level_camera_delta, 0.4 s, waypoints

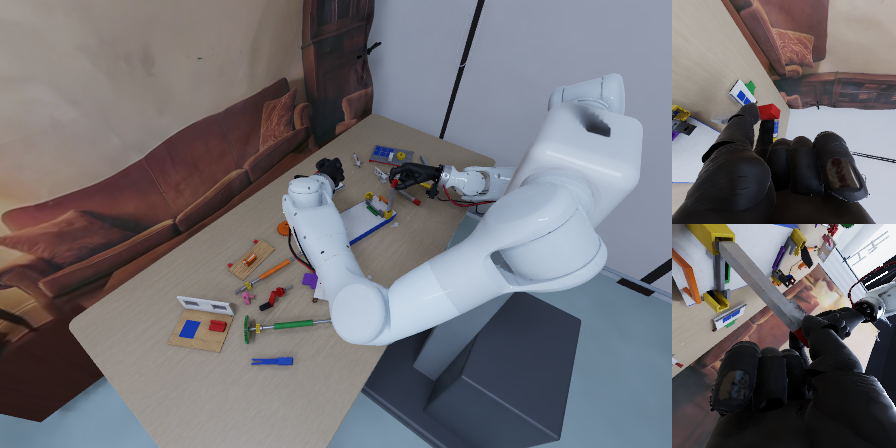R 190 662 762, -80 1 -60, 60 -1 -80, 11, tips 13 -138 184, 9 -158 186, -6 -136 119, 4 -135 105, 26 -135 103. L -48 616 737, -36 78 51, 66 -17 73, 15, tips 20 139 188, 21 165 184, -2 143 106, 14 142 90, 39 133 86. Camera 843, 0 75 67, 100 0 0

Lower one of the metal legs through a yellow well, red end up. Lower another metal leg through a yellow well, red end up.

R499497501501500501489t500500500i500500500 L508522496498519522485t500500500i500501501
